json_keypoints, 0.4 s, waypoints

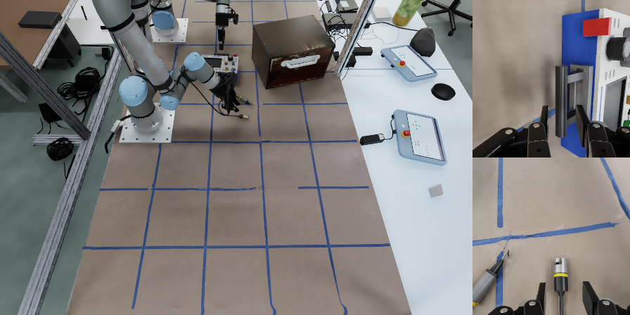R 440 -335 79, 57 -9 -82, -15 -99 1, 39. L 352 127 64, -5 -71 -70, -6 -70 71, 31. Camera 436 -1136 1006, 0 49 -87, 100 -1 0
{"right": {"points": [372.1, -324.1, 177.2, 444.7, -305.5, 78.8, 435.9, -364.2, 79.2]}, "left": {"points": [358.7, 212.5, 148.2, 351.0, 109.6, 81.9, 353.9, 145.0, 45.9]}}

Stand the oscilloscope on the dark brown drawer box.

{"right": {"points": [372.1, -324.2, 177.1, 444.6, -305.4, 78.7, 435.8, -364.2, 79.0]}, "left": {"points": [355.6, 181.5, 119.3, 347.8, 78.8, 52.9, 350.7, 113.7, 17.3]}}
